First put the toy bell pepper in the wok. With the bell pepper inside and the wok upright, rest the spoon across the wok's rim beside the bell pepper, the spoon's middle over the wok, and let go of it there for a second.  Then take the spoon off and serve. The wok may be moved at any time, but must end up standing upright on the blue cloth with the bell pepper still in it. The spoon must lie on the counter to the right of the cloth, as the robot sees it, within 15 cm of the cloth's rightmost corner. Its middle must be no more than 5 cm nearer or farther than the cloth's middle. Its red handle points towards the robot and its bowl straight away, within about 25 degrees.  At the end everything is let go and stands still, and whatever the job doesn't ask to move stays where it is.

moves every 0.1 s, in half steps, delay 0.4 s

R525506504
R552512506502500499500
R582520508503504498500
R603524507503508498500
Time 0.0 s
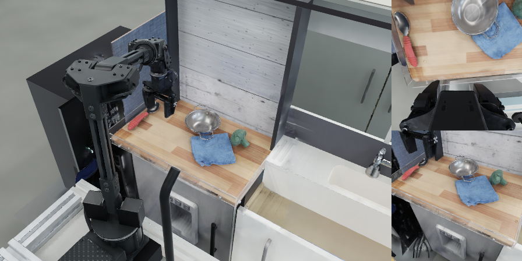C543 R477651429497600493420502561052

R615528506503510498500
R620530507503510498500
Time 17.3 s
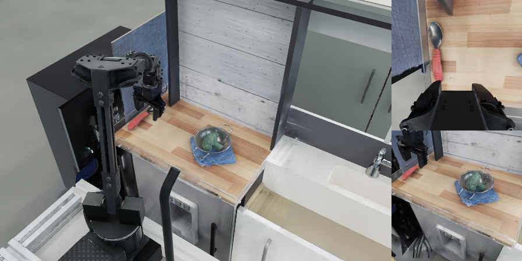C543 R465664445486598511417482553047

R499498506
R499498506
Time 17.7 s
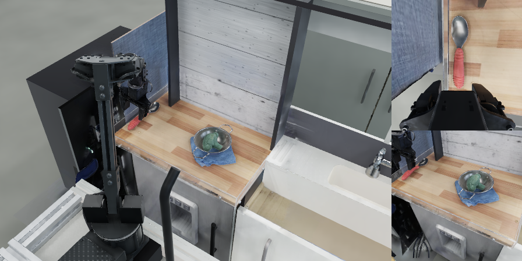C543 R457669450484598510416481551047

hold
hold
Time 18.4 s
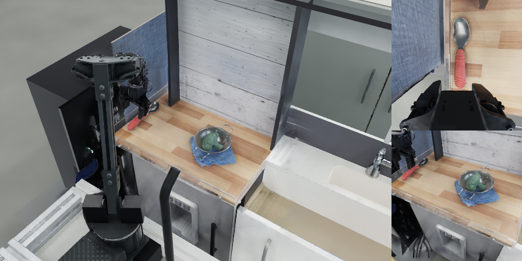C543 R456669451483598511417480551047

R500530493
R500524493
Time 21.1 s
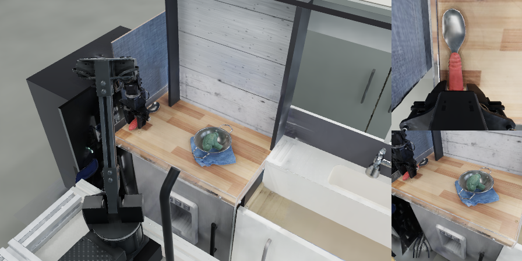C543 R457680450498600501415498553030

R502500499500500500470
R501500502500500500477
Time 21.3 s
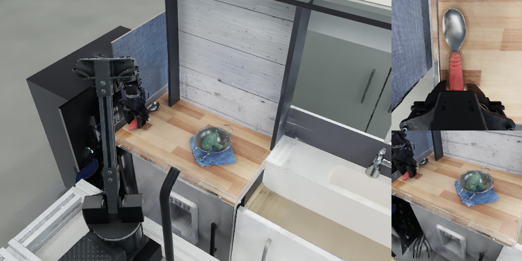C543 R457680450498600501415498553030

R500500500500500500477
R502500499500500500477
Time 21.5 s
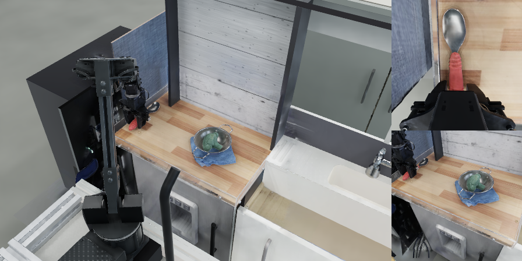C543 R457680450498600501415498553027

R507470500
R510442500502500499490
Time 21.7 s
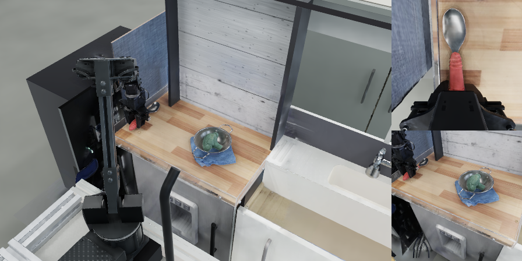C543 R457680450498600501415498553024

R537426479504500502490
R563420460507500502490
R594446442508504504490
R611472434508504504490
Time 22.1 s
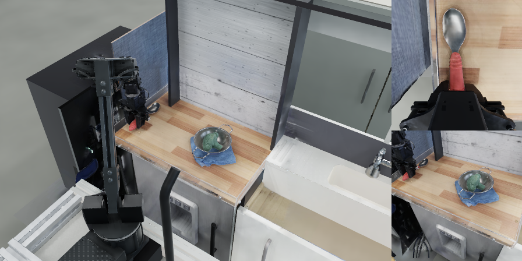C543 R457679449498600498415499553024

R616482428508506504490
R615484430512506506490
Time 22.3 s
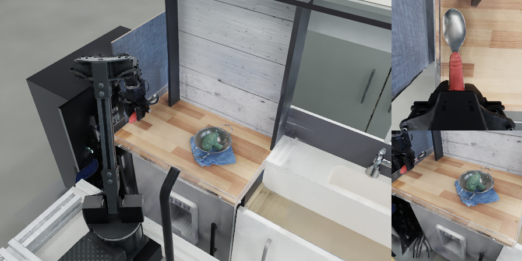C543 R460670448498600500413499550024

R616484428511508504490
R615486426508510504490
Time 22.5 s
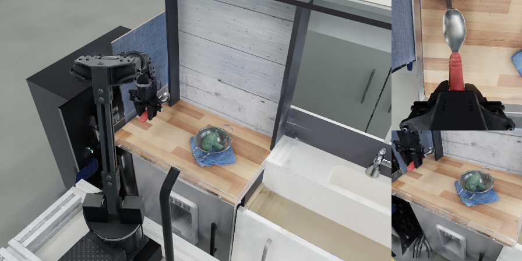C543 R469666440498600500412499548024

R612488433510508503490
R607492439510508503490
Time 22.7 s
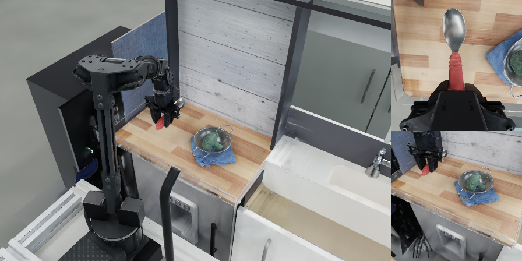C543 R480665433497600501412497547024

R575508451507510502490
R548520464504510502490
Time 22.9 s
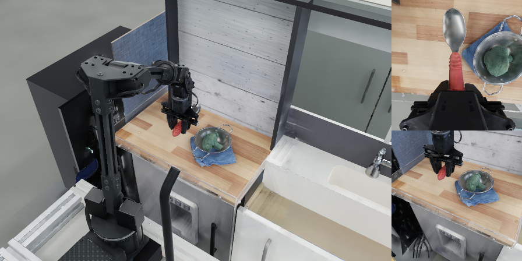C543 R491663426495600503412495547024

R522514483503506500490
R509508496
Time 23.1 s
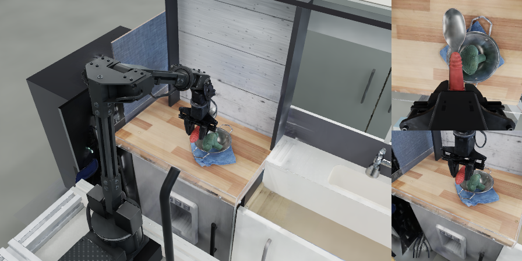C543 R502663420494600505411493546024

R504502502
R504502502
